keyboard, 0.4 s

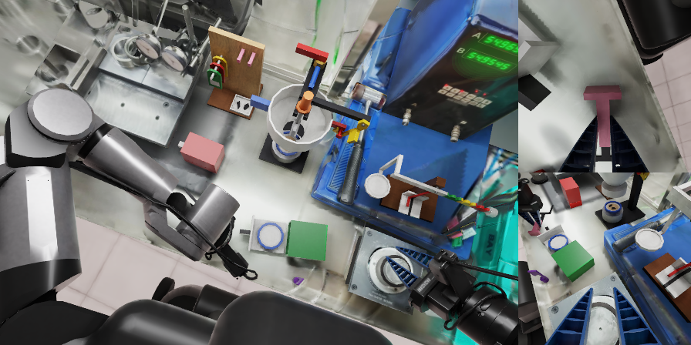R 324 709 16, -49 67 56, 75 -1 67, 26. L -68 865 71, 0 100 0, -73 0 -69, 14. Camera 882, 6 96 26, 100 -6 0

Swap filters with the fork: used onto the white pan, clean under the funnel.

L> d5 r46 w2 e10 x14
